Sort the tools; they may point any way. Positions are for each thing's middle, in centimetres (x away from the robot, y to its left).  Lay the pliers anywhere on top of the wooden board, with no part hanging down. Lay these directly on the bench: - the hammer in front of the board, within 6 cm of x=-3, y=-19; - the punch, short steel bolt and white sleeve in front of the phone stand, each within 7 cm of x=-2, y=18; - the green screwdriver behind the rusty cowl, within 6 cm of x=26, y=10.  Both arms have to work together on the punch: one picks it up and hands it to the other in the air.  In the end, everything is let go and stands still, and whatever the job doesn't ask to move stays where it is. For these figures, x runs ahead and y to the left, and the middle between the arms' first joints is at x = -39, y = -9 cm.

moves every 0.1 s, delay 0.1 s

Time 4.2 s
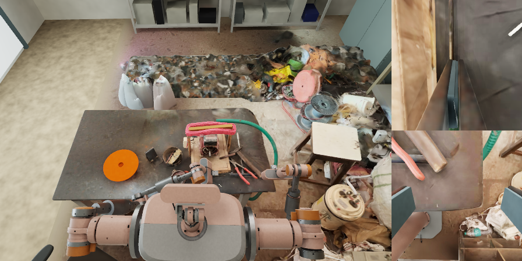C556 R592810377500596529600500498078e601800302 L513833390535591520500522402000e416787341

hold
L496492497
L493484495
L491478494e498503496
L490476492e498503496
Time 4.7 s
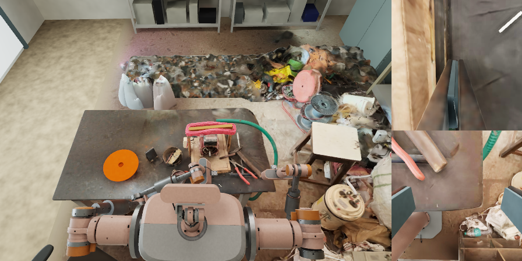C556 R592810377500596529600500498078e601800302 L511829388534592520499521402000e415787340

L494485494
L499494499
hold
hold
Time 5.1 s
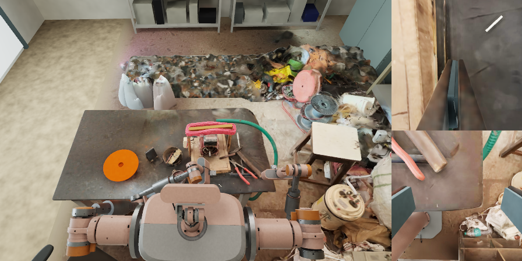C556 R592810377500596529600500498078e601800302 L509825387535592520500522402000e413788339

hold
L493500502502499500500
L485501503504499500500
L476502504507500500500
L470502504509500500500
L474508505507499500500e479514481
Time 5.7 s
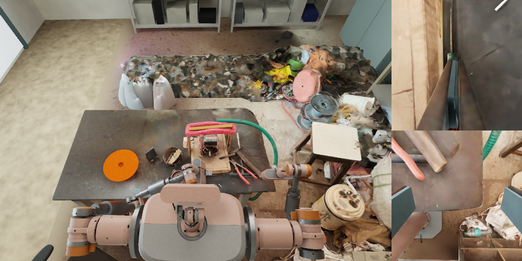C556 R592810377500596529600500498078e601800302 L500825389534590528501530405000e408791337

L482514506505499500500e488513479
L492514505
L498512504
L501508503
